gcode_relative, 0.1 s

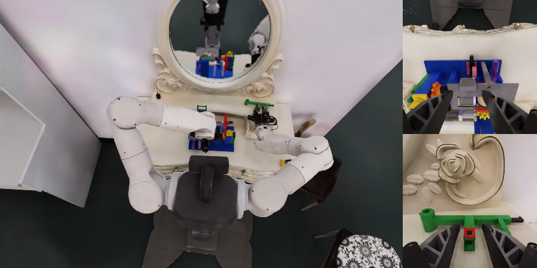R 586 -284 106, 97 -1 -24, -3 -100 -8, 34. L 331 5 193, 25 -3 -97, 2 100 -2, 43. Camera -199 12 1242, 47 2 -88, 6 -100 1

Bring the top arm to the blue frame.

T1 G91 G1 X1.8 Y-0.2 Z-0.6 A0.0 B0.0 C0.0 S33.4
T2 G91 G1 X0.0 Y0.0 Z0.0 A0.0 B0.0 C0.0 S42.9
